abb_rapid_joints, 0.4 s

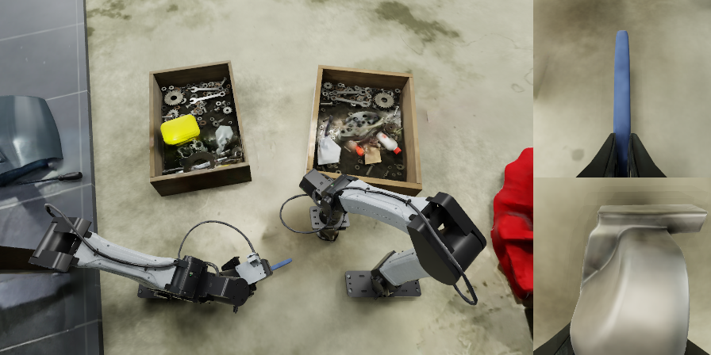R joints 42 85 44 -50 -1 38, 162 -143 32, -2 0 -100, 6 -100 0, 43. L joints -103 51 15 -16 -25 -28, 20 53 60, 29 -63 -72, -91 -41 -1, 10. Camera -125 15 916, 46 2 -89, 0 -100 -2
T_ROB_R: MoveAbsJ [41.7,85.3,44.1,-49.6,-0.6,38.4], vmax, fine, tool0;
T_ROB_R: g_MoveTo 43.4;
T_ROB_L: MoveAbsJ [-102.7,51.5,15.3,-16.3,-25.1,-27.8], vmax, fine, tool0;
T_ROB_L: g_MoveTo 10.2;

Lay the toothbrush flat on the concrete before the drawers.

T_ROB_R: MoveAbsJ [42.6,81.9,49.5,-58.3,-0.4,31.5], vmax, fine, tool0;
T_ROB_R: g_MoveTo 0.0;
T_ROB_L: MoveAbsJ [-98.9,45.1,15.1,-20.2,-20.8,-22.8], vmax, fine, tool0;
T_ROB_L: g_MoveTo 0.0;
